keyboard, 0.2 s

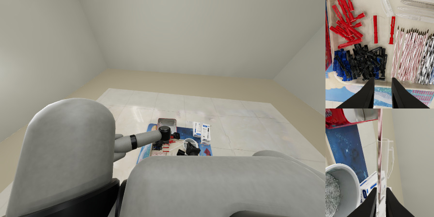R 194 662 287, -6 30 95, 23 -92 30, 9. L 9 670 304, 0 100 -3, 0 -3 -100, 17. Base. Camera 808, 0 71 70, 100 0 0

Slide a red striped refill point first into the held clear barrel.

R> a2 j5 x6 L> a6 f31 w4 q1
